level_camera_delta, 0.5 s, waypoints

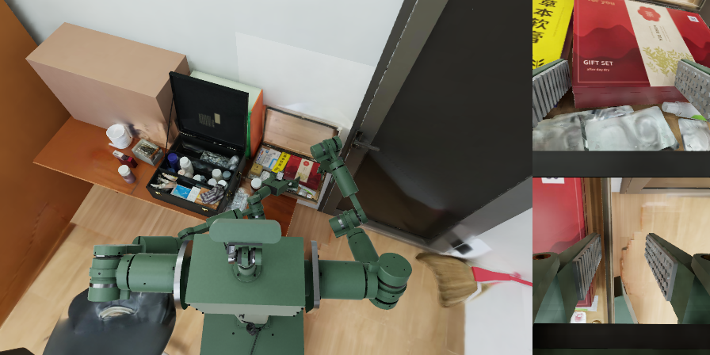R 325 1353 737, 8 99 7, 93 -5 -36, 41. L 146 1356 758, 53 55 64, 84 -24 -48, 85. Camera 1395, 1 88 48, 100 -2 0

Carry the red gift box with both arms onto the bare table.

R500508499500500500499 L500500500500500500500
